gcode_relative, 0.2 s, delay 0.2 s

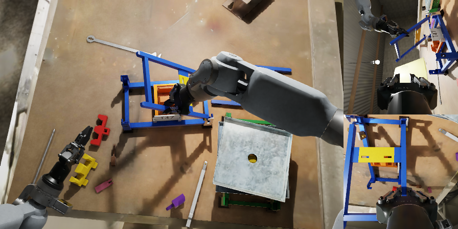R 490 107 203, -6 50 -87, -98 -19 -4, 14. L 406 327 207, 87 -48 14, 15 -2 -99, 27. Camera 156 56 1149, 32 3 -95, 8 -100 0

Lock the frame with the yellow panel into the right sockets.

T1 G91 G1 X3.5 Y0.2 Z-0.5 A0.1 B0.5 C-0.6 S0.0
T2 G91 G1 X0.0 Y0.0 Z0.0 A0.0 B0.0 C0.0 S27.7
